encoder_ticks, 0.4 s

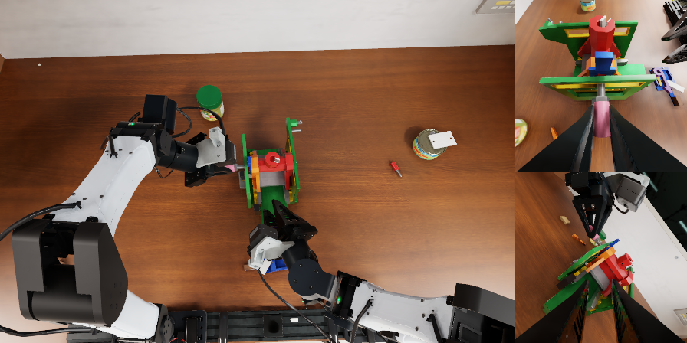R joints 67 82 13 53 42 -37, 232 0 133, 90 39 -20, 41 -57 72, 31. L joints -6 102 70 -49 44 78, 334 98 126, 5 -72 -70, -100 -5 -2, 18. Camera 67 31 785, 36 0 -93, -2 -100 -1
2806,2978,2197,2652,2526,1627,31,1981,3204,2847,1487,2553,2939,18

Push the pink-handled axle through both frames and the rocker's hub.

2806,2978,2197,2652,2526,1627,31,1961,3203,2844,1510,2553,2904,15
